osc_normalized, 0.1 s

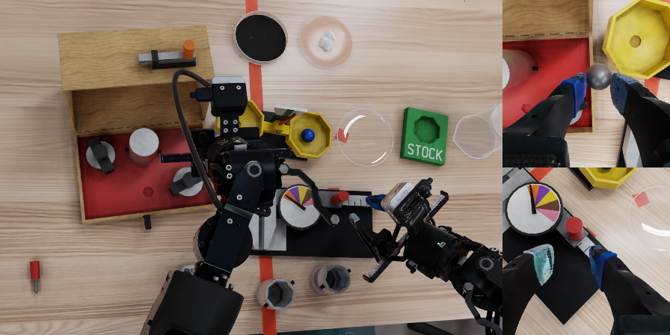R 255 -123 75, 52 47 -71, 67 -74 1, 29. L 352 85 78, 42 3 -91, 6 -100 0, 21. Camera 152 207 873, 20 -20 -96, -4 -98 20

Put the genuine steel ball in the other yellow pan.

[0.000, 0.000, 0.000, 0.000, 0.000, 0.000, 0.34, 0.025, -0.018, -0.011, 0.000, 0.016, -0.007, 1.00]
